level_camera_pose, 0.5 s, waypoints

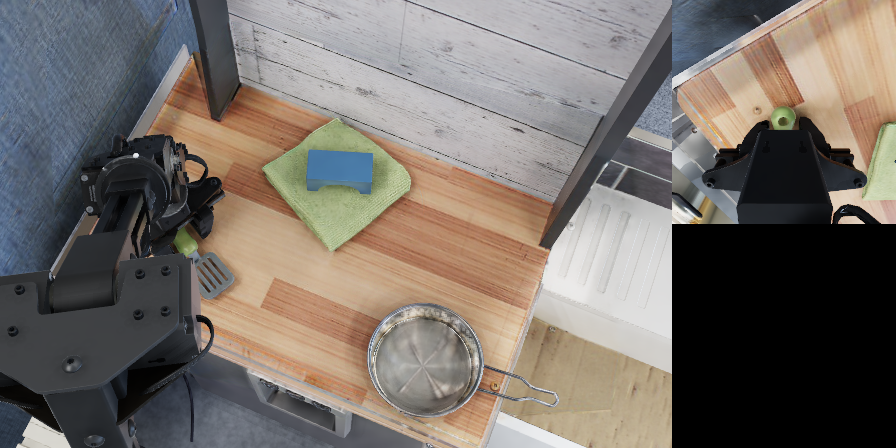R -141 753 279, 0 100 0, 77 0 63, 29. Camera 770, 0 93 36, 100 0 0
R465688320500600500577500563029

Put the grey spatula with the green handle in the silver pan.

R468681317500600500577500564000
